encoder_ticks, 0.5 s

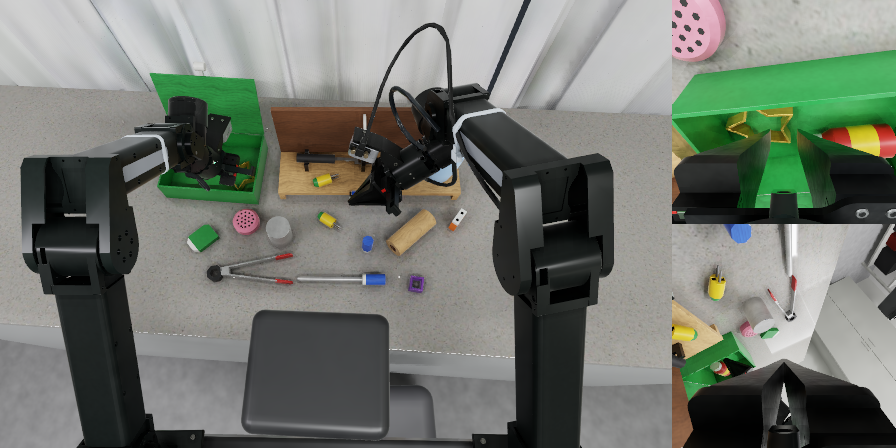R joints 12 135 103 -64 -54 -65, 391 -32 170, -24 77 -60, -88 10 47, 0. L joints -1 141 95 -23 4 12, 516 235 42, 33 -7 -94, 22 98 0, 24. Camera 90 -10 814, 37 2 -93, 0 -100 -2
2179,3581,3224,1316,1430,1313,0,2034,3656,3128,1781,2088,2181,24

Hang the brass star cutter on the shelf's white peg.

2167,3579,3225,1294,1432,1289,0,2033,3663,3135,1785,2092,2185,22
